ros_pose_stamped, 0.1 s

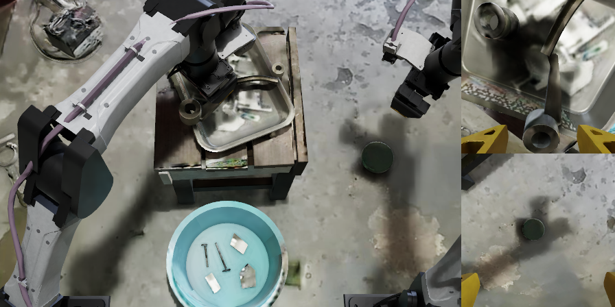R 419 -351 410, 19 12 -97, 83 -55 9, 93. L 402 33 454, 11 -7 -99, -72 -70 -3, 47. Camera 16 -4 1201, 32 0 -95, -1 -100 0
right_pose: {position: {x: 0.4189, y: -0.3506, z: 0.4105}, orientation: {x: -0.872, y: -0.475, z: -0.115, w: 0.008}}
right_gripper: {position: 0.0934}
left_pose: {position: {x: 0.4022, y: 0.0328, z: 0.4539}, orientation: {x: 0.918, y: -0.390, z: 0.066, w: 0.012}}
left_gripper: {position: 0.0475}

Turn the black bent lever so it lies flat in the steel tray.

right_pose: {position: {x: 0.4063, y: -0.3668, z: 0.3602}, orientation: {x: -0.866, y: -0.494, z: -0.073, w: 0.023}}
right_gripper: {position: 0.0940}
left_pose: {position: {x: 0.3982, y: 0.0287, z: 0.4448}, orientation: {x: 0.919, y: -0.390, z: 0.062, w: 0.009}}
left_gripper: {position: 0.0463}
